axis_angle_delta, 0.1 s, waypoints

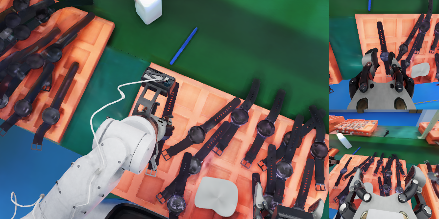R 356 -238 209, 96 16 -25, 16 -99 -1, 120. L 405 72 106, 46 -10 -88, -1 -99 10, 26. Camera 237 -11 1181, 17 8 -98, 40 -91 0

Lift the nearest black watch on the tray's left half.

left position: -6.0 -1.4 -0.9; rotation: -0.99 0.04 0.16 0.6; gripper: 2.6
